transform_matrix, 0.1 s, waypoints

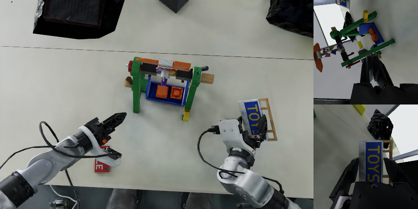R 312 -210 86, 87 -34 -34, -1 -71 70, 57. L 279 115 119, 66 -63 -41, -13 45 -89, 0. Camera 145 19 834, 24 2 -97, 10 -100 0
right matrix: 0.485 -0.006 0.874 0.312 0.612 -0.712 -0.345 -0.210 0.625 0.702 -0.342 0.086; gripper: 0.057
left matrix: -0.741 -0.133 0.659 0.279 -0.638 0.445 -0.628 0.115 -0.210 -0.885 -0.415 0.119; gripper: 0.000

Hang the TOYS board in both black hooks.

right matrix: 0.317 0.084 0.945 0.309 0.868 -0.427 -0.253 -0.197 0.382 0.900 -0.208 0.097; gripper: 0.017
left matrix: -0.739 -0.132 0.661 0.279 -0.637 0.457 -0.621 0.116 -0.221 -0.880 -0.422 0.119
